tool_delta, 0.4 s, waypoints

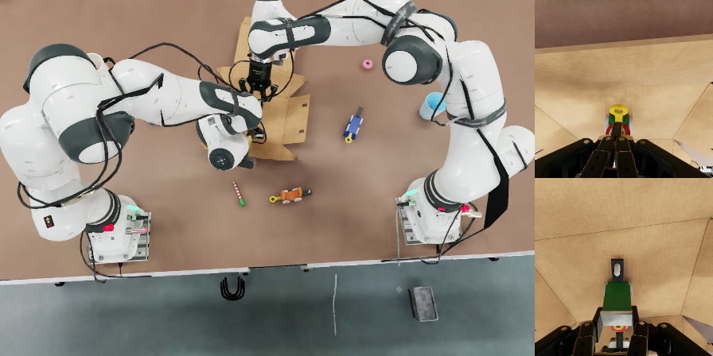R -56 1078 620, -13 85 -51, 97 1 -25, 38. L -74 1097 551, 17 74 65, -97 -1 26, 1. Camera 1139, -1 95 31, 100 1 0

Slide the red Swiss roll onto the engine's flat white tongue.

R499500500500500500462 L498500502500500500499
